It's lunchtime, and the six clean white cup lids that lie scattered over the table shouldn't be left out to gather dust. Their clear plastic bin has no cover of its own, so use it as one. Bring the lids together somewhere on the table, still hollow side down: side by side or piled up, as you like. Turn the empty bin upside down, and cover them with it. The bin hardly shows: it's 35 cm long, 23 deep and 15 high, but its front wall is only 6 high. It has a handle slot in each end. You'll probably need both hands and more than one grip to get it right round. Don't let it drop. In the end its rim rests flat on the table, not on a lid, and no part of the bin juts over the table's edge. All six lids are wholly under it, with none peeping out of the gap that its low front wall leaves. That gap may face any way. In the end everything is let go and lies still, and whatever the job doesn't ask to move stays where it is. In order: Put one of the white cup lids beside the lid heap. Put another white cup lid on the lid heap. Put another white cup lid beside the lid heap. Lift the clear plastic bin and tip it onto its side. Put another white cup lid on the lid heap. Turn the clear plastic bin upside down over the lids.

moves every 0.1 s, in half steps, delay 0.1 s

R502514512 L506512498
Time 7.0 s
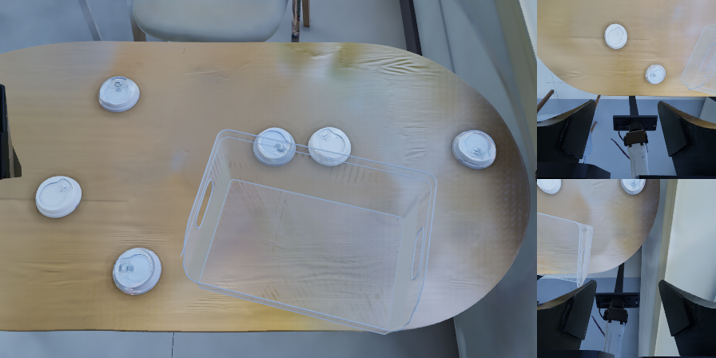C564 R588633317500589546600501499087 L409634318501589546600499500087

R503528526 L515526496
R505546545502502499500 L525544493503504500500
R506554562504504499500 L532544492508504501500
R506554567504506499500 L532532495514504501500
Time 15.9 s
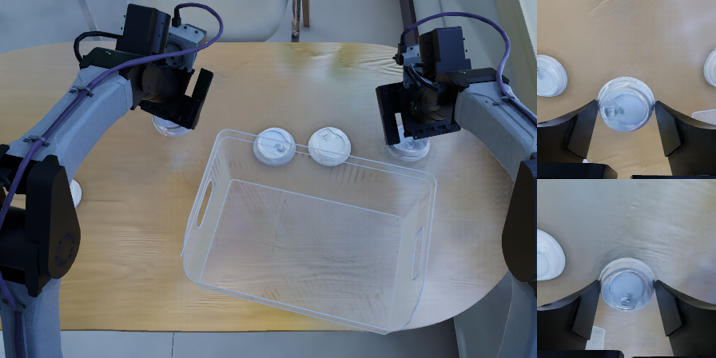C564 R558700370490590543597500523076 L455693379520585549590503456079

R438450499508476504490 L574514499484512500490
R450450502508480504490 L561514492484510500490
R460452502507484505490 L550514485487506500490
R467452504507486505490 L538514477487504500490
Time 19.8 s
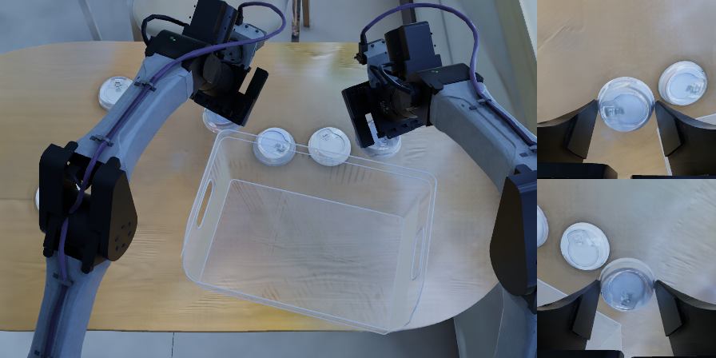C564 R544695369481588543592501539076 L477696379525588540585500447079

L577504468
L570504472504498502490
L565510475504494502490
L562516481505492503490
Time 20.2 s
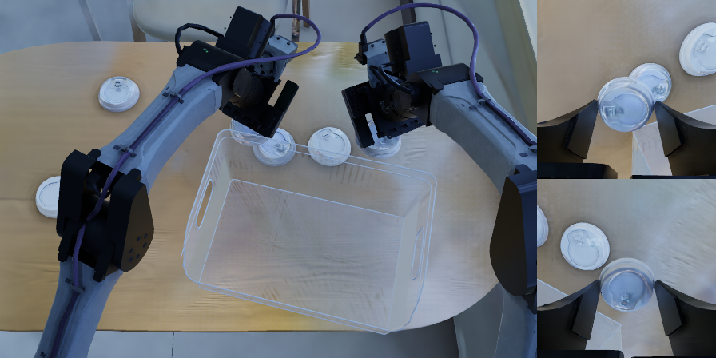C564 R544695369481588543592501539076 L491696373528588538582498443079

L546518491505490503490
L534530501507490502490
L520540509507490502490
L507544518507490502490
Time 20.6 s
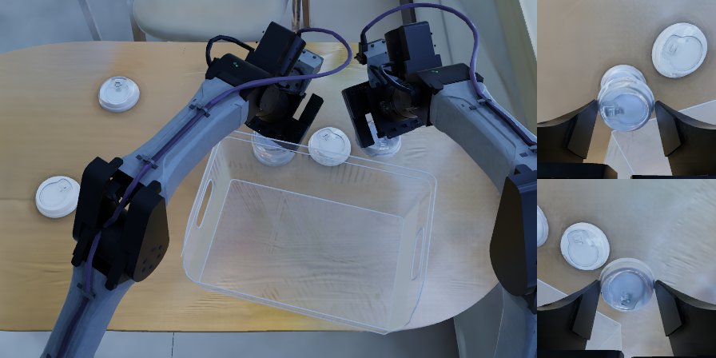C564 R544695369481588543592501539076 L500697367528589537582498443079

L497552518505492503490
L493546516505492503490
L491538515505494503490
L494526515504494502490
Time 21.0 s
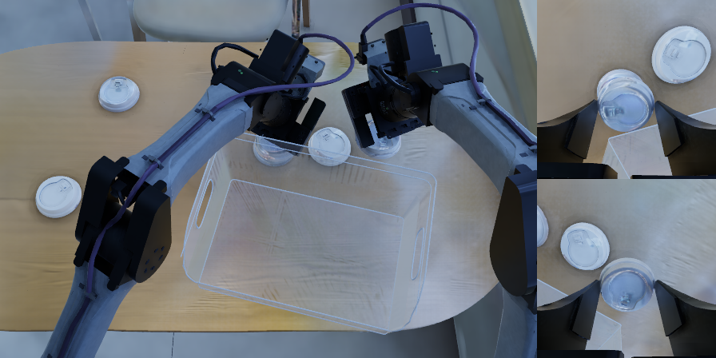C564 R544695369481588543592501539076 L500701368527588538583498444079

L494518518506494501490
L495516517504494502490
L495518517505494503490
L494518512504494502490
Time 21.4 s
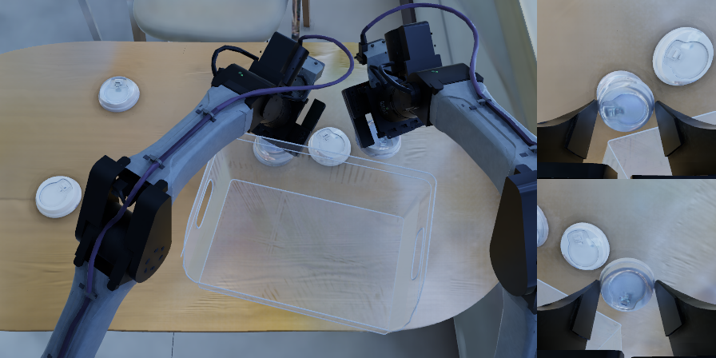C564 R544695369481588543592501539075 L501702368527588539583499445079

L495512509
L495506507501498502514
L498500504501500502509
L500500500500500500508
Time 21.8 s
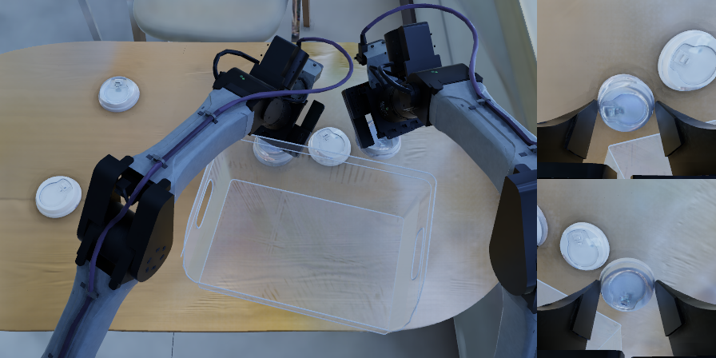C564 R544695369481588543592501539075 L500704369526588541584500446083

hold
L501476502
L500456500
L494436505502498499500
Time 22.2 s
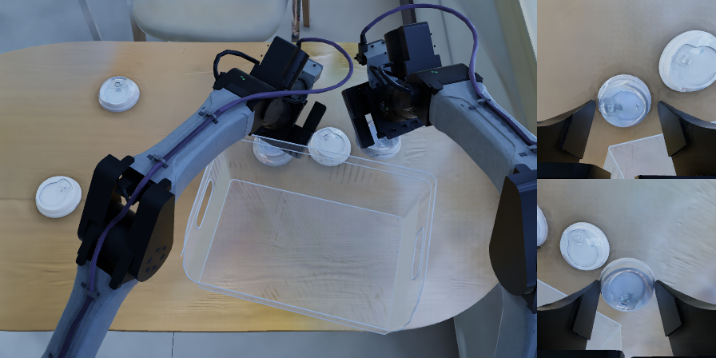C564 R544695369481588543592501539075 L500703370526587541584500446086

L483428504500496500500
L455444511498492504500
L427458521498488504500
L413470527498484504500
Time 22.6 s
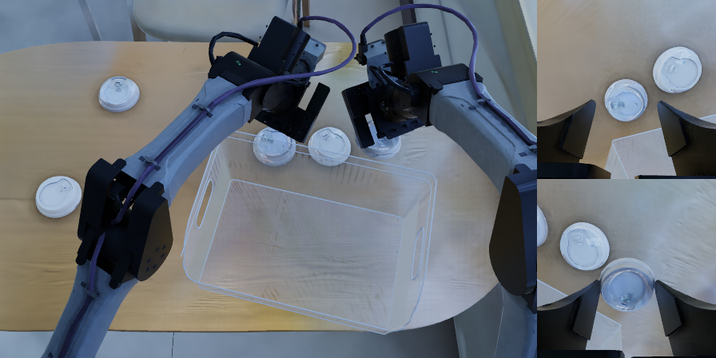C564 R544695369481588543592501539075 L501694374528585546585501448086

L406474533500484503500
L407470532501486502500
L413466532506486501500
L436458523507492499500
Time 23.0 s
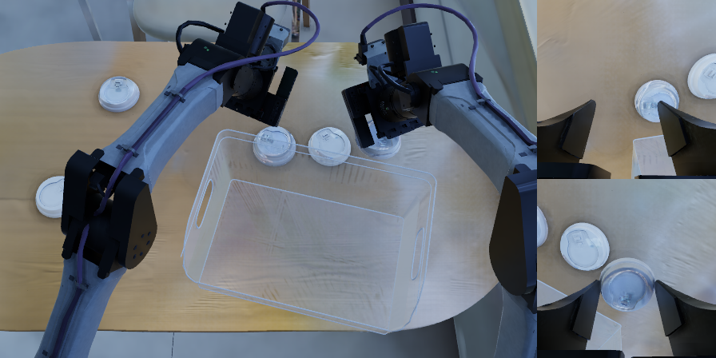C564 R544695369481588543592501539075 L487695380522586547590501457086

L439448529512492498500
L439436539517492496500
L427432547519490495500
L436432539517492496500
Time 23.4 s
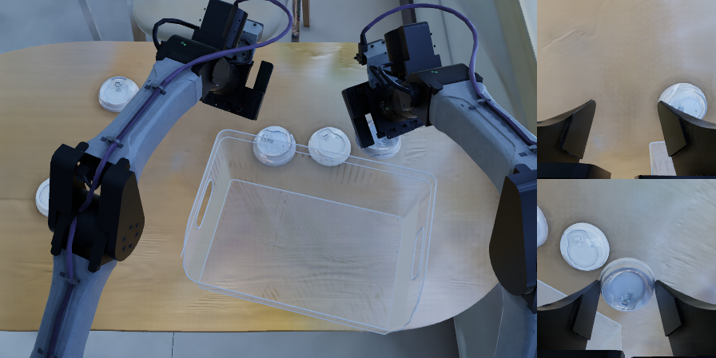C564 R544695369481588543592501539075 L477697384518586548593501463086

L433430542519492495500
L433430542520494496500
L429430545522492495500
L442430537520494496500
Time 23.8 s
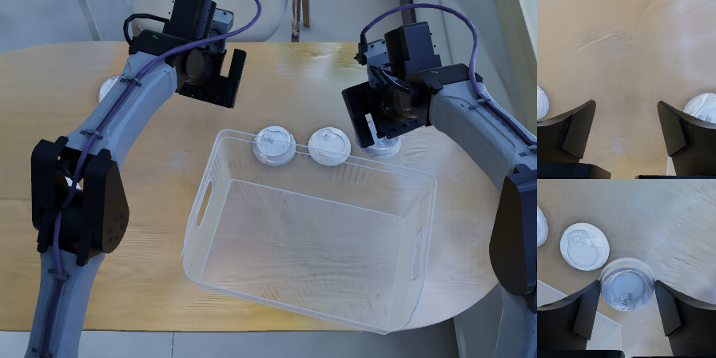C564 R544695369481588543592501539075 L464697391514584553596502471086

L438432538520494496500
L435432537520494496500
L428432541520492496500
L438436535517494496500
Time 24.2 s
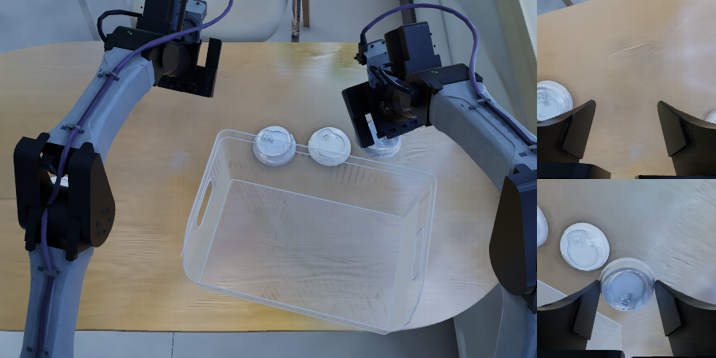C564 R544695369481588543592501539075 L453696397511582557597503478086

L433438534519494495500
L434440536520494496500
L428444541522494495500
L443448531517496496500
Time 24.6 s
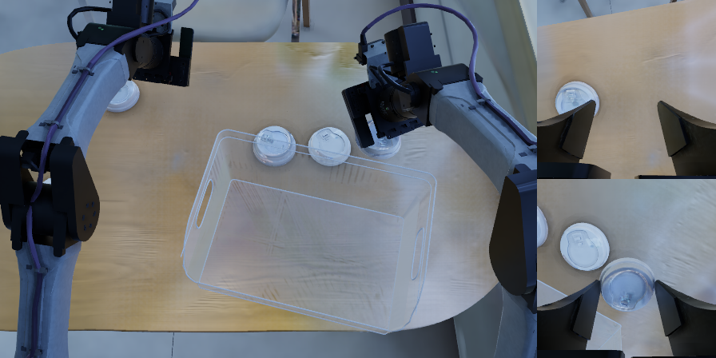C564 R544695369481588543592501539075 L443695401507579561599503484086

L439454526517496496500
L436460523517496496500
L428466525517494496500
L442460521516498495500
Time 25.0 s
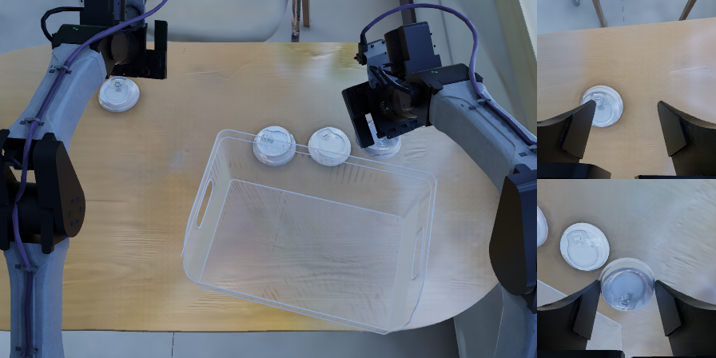C564 R544695369481588543592501539075 L431696404503577564600503492086

L445456514519498495500
L456464503517500496500
L462464492515500496500
L473440504520502496500
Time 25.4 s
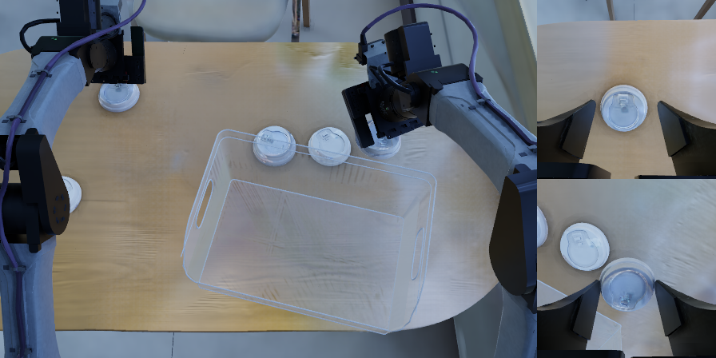C564 R544695369481588543592501539075 L421702403499577564600503498086

L487420506526502497500
L501416504527502496500
L509422498525504495500
L511426501523502497500
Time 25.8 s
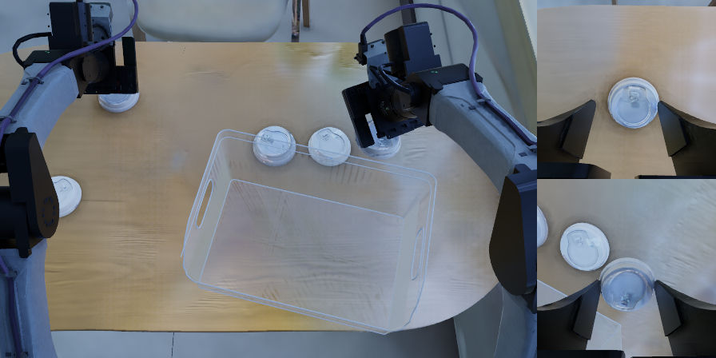C564 R544695369481588543592501539074 L418703400498576565600503500086

L513432503520502496500
L513436500520500496500
L510436500520500496500
L509434498519500498500
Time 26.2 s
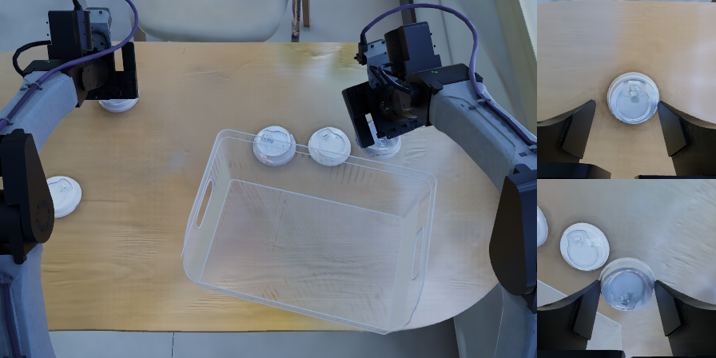C564 R544695369481588543592501539074 L418704398498575567600502501086

L509428508519500498500
L507426512519500498500
L509428514517502499500
L509430511516502497500
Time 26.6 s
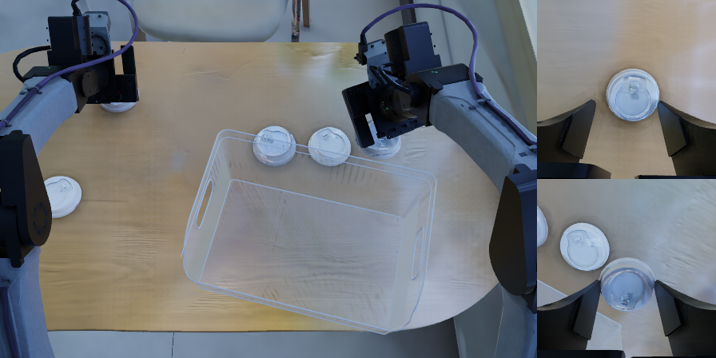C564 R544695369481588543592501539074 L418704397498574568600501502086

L509432508514502499500
L509432508514502499500
L508436509514502499500
L506454508512502498500
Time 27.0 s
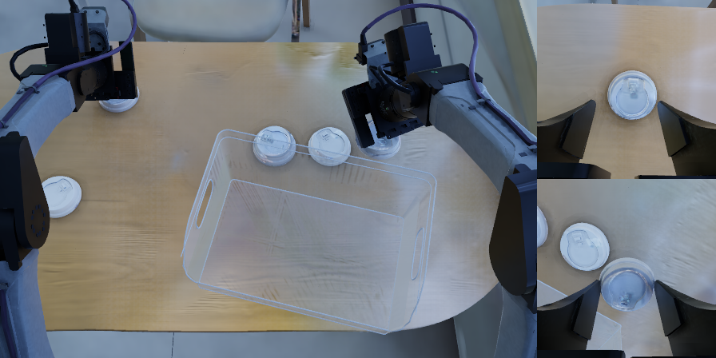C564 R544695369481588543592501539074 L418700398498571570600501502086

L505480503
L503504497
L503516495
L502514496
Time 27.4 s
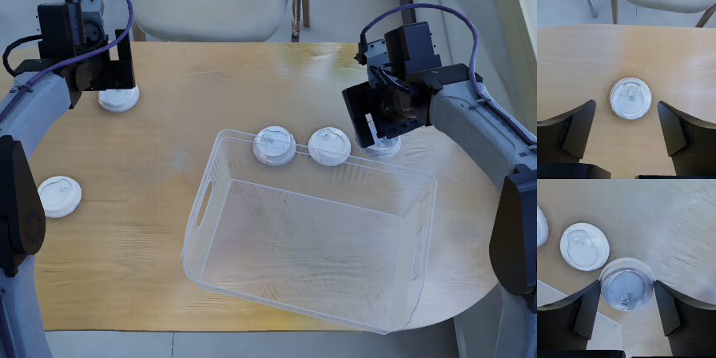C564 R544695369481588543592501539074 L418694399498568574600501502086

L503510497
L502508499
L502508499
L502508499
L502508499
L502508499
L502508499
L502508499
L502508499
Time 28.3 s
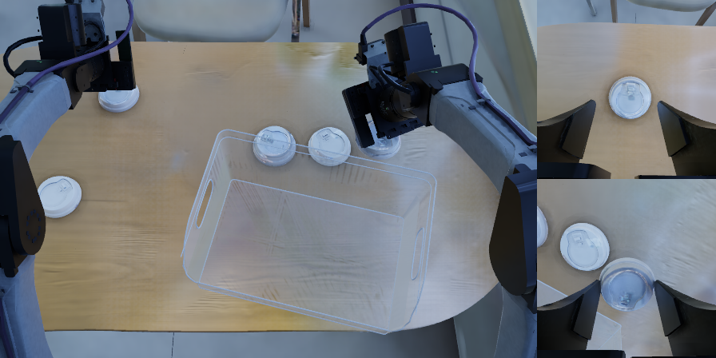C564 R544695369481588543592501539074 L419694399499568573600501501086

L500508500
L500508500
L500506500
L500506500
R481500502 L505522506
R465502505 L510538512
R438504509 L510558512
R418508507 L507564512498500501500
R432510502 L500546513
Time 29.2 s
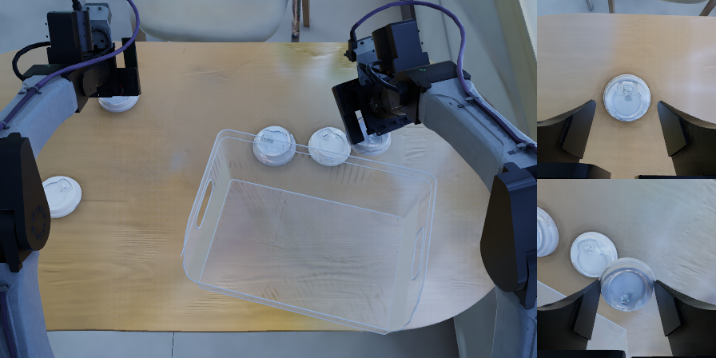C564 R538695371479587544592502540074 L420701399499570571600500501086

R436518498 L496534511
R442524498495504497490 L495530509
R459534497495504497490 L495524507
R477544491493504495490 L495522504
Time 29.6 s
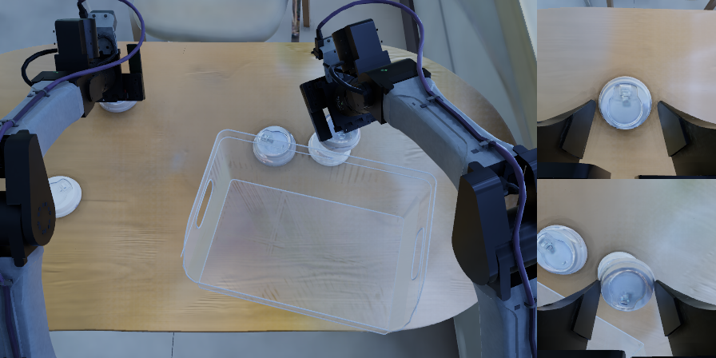C564 R525697373478586545591502541074 L421705400500570572600500500086

R496542488493504495490 L497518503
R505536493496504495490 L497514503
R506528495 L496514501
R505522493 L496514498
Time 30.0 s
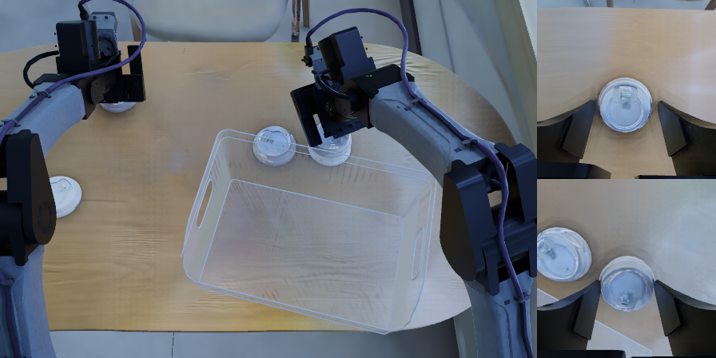C564 R523701373479587544592502540074 L421706400500569572600500500086

R505522491 L497510500
R506524488 L496504501
R507524487 L497498503501500502475
R507524487 L496498501501500502475
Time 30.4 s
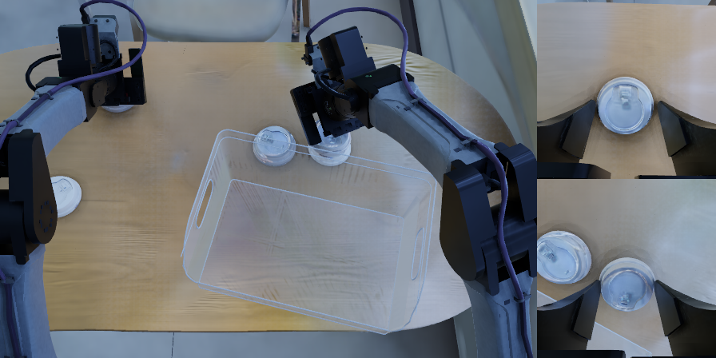C564 R523701374479587545592502539074 L421708400500569572600500500084

R506522488 L497498500501500502482
R504514492 L497500500501500502482
R501506494499500498514 L497488500500500500482
R500500497500500500514 L499480498
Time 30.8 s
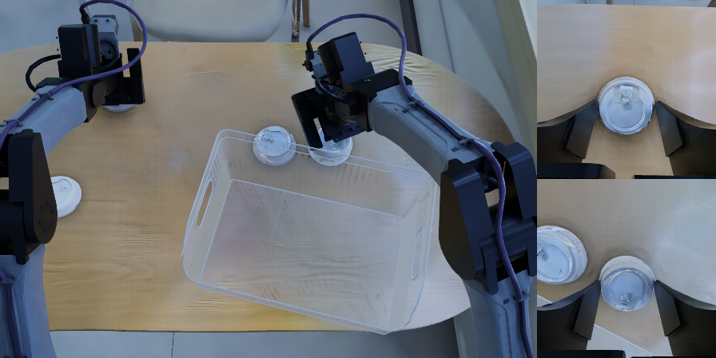C564 R524704372481588543592501539075 L421708401500569573600500500081

R499498498500498500511 L499466498500506500490
R498496501 L500456497498512501490
R498478501 L506440495498522501490
R498460501 L518426493498532501490
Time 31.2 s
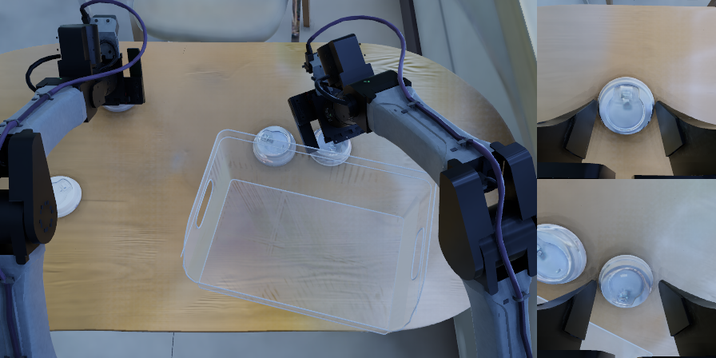C564 R524704372481588543592501539086 L421708400500569572600501499081

R500430500504504502500 L525416493502536499490
R499400498507508502500 L528408493503536497490
R500386497510510502500 L526404494506532498490
R502364490517514505500 L527396496509530498490
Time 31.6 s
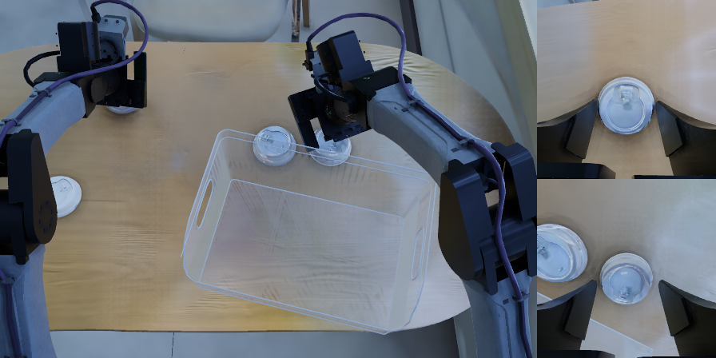C564 R524702371482589542593501537086 L424707399510572569599501485081

R506346485521518506500 L529392497510530497490
R512338480523522507500 L533392496510532497490
R512376480517516505500 L527402496510526497490
R519398466513518503500 L531406493507526496490
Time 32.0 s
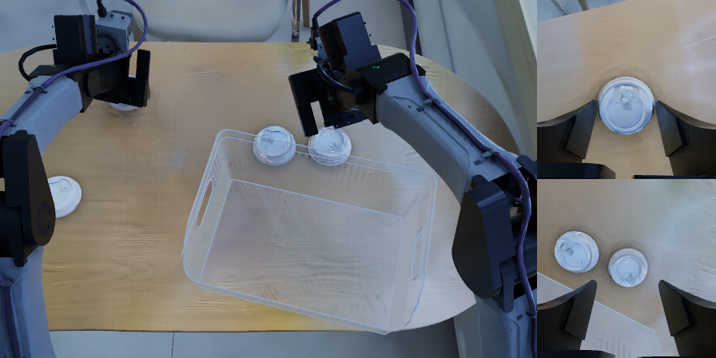C564 R523685371484584552595500531086 L427703398518572567597500474081

R524410457510520502500 L534408491507526496490
R528400446510522502500 L538406490507530496490
R521404460511518504500 L534412491507524496490
R523398458514518504500 L538410490510526497490
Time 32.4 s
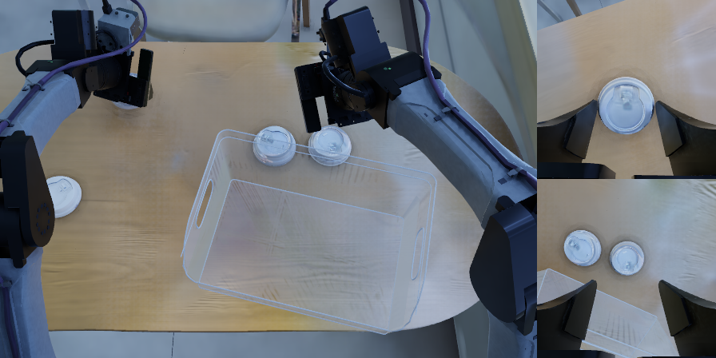C564 R524676367487582556597499523086 L429701397523572565594500466081

R526404450514520504500 L545410489510528497490
R531402436514522501500 L548408486510532497490
R526414450513518503500 L541410490509526495490
R528412449515518503500 L541410490509526495490
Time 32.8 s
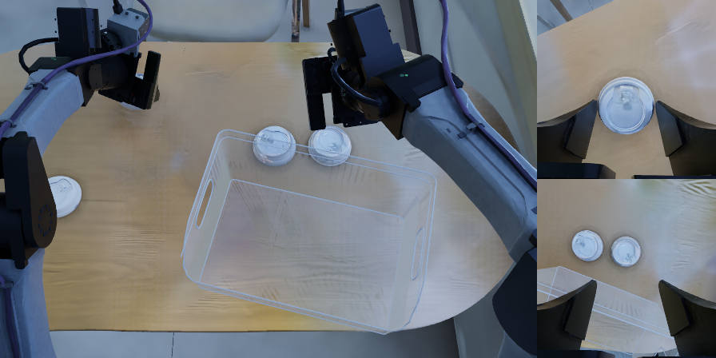C564 R526666361491578562599500515086 L434700396530572562590500457081

R533416442514522504500 L542412489509528495490
R537414428513524503500 L547414485509532495490
R531422443513518503500 L541420484509526495490
R536424440514520501500 L543422483508526494490
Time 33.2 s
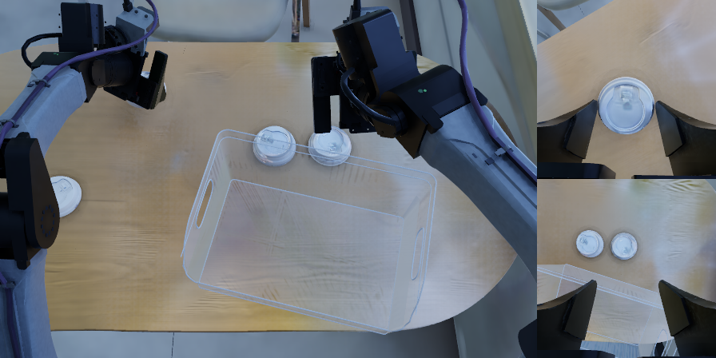C564 R528656354495574567600501507086 L438698395536572560586500449081

R541432433514522501500 L545424482506528495490
R544430418514524501500 L549424481506532495490
R538436436513520503500 L541424484509526495490
R542436435514522504469 L543434483506526495490
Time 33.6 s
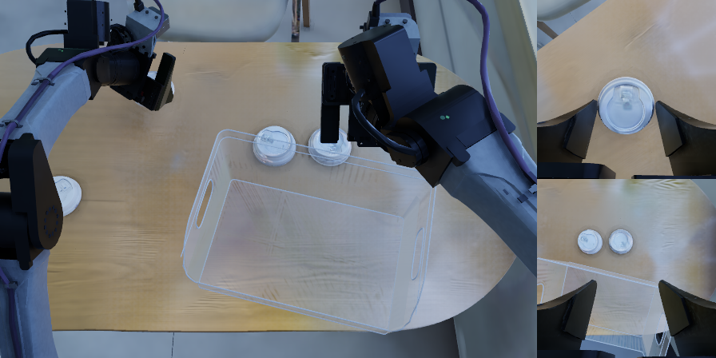C564 R530649345499570572600502499086 L442696394541571557581500441081

R547446428514524501469 L544442477503528495490
R549450411514524501481 L548442476503532495490
R543452429511520501500 L539444481505526493490
R548454430514522501500 L542454479503526495490
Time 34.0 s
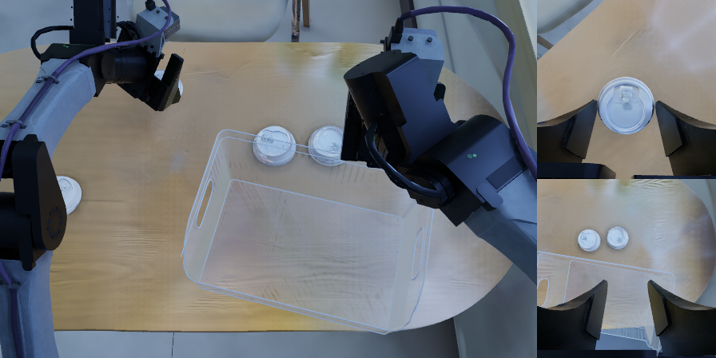C564 R533643336504565576600504492056 L447694393547571553575501434081

R552466424514526501500 L542464476501528494490
R555472406514526501500 L547466475501532494490
R550470428513522503500 L541466477501526494490
R557478430511520501500 L541478477498526494490
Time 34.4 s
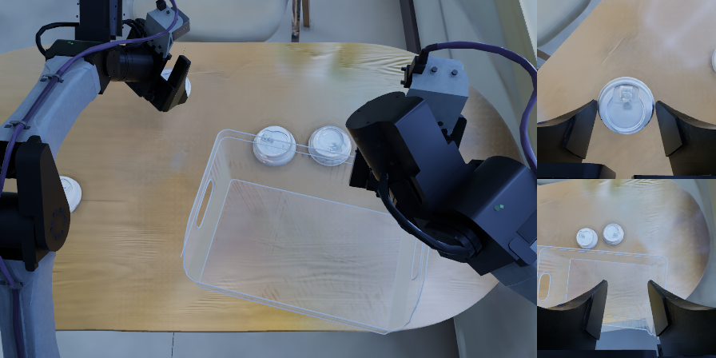C564 R535640325509561579599506485056 L451692392552569550568502427081

R557494425507516499500 L541490472495528494490
R559504408505514496500 L544494472495532494490
R551494430503512497500 L538496474493526495490
R555506437504512499500 L538500471493526495490
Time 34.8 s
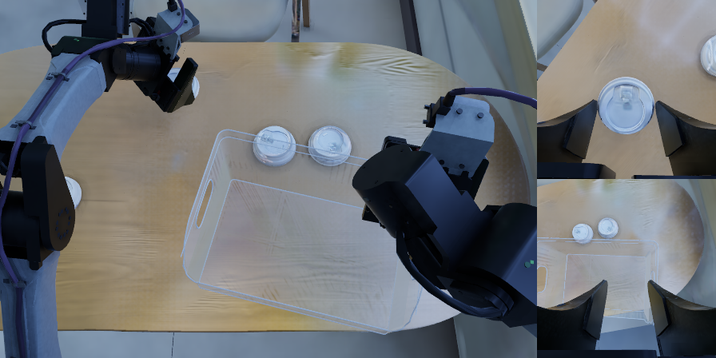C564 R539640314511559580598508481056 L455691391556569546561503421081

R557524433502510496500 L540502470493528495490
R558538419503508495500 L543502470493532495490
R550518441505508496500 L535498474493526495490
R550526454506510498500 L536502471493526495490
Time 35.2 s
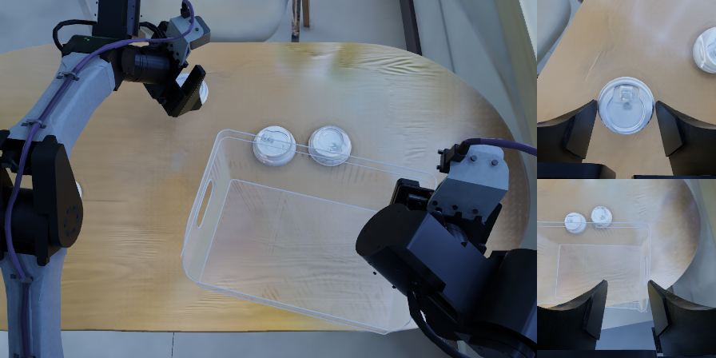C564 R542645304511559580598507481056 L459694390560569540553503415081

R549538462505512496500 L533504468492526494490
R548550458503510495500 L533506471494528492490
R542536466503508497500 L531504472492526494490
R538528477504508499500 L526502471492524494490
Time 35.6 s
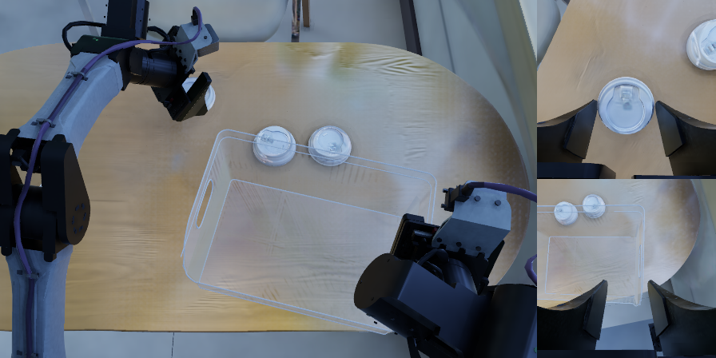C564 R544653298513559580598507479056 L462697389563570535546503411081

R535522487507508499500 L523498474492520494490
R532520489506506498500 L520496474492518494490
R528512493506506498500 L518496475492516494490
R526506497507504499500 L518494475492516494490
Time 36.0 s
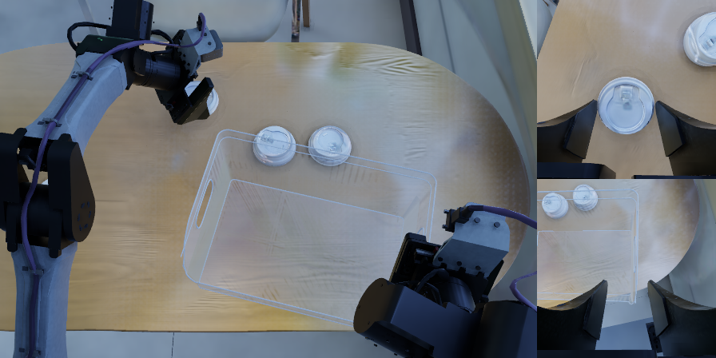C564 R546660295514560579597506478056 L463699389565570531540503408081

R523504497507504499500 L518494475492514494490
R522504498508504501500 L518492475494514492490
R517502499508502501500 L518492475494514492490
R518502500508502501500 L518494475491514492490
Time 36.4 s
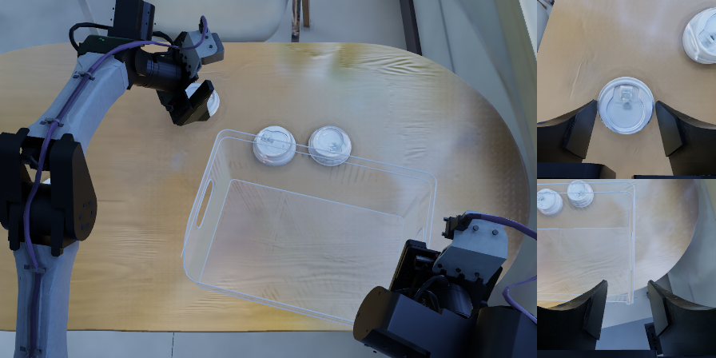C564 R547663294515560579597505477056 L463699389565570529537504407081

R517494502508502501500 L518494475491512492490
R517488502508504501500 L517494476491510492490
R515484503508504501500 L515490475491510492490
R517486502507504499500 L515488475491510492490
